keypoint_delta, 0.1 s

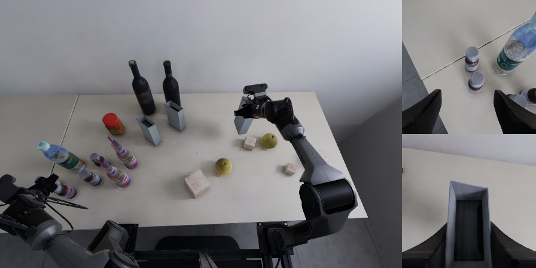R 210 626 463, -13 80 58, 98 1 20, 38. L -507 625 122, -56 76 33, 51 0 86, 64. Camera 861, 2 88 48, 100 -2 0

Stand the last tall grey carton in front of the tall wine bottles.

R429506479494499497482498504 L500500500503500504498500496
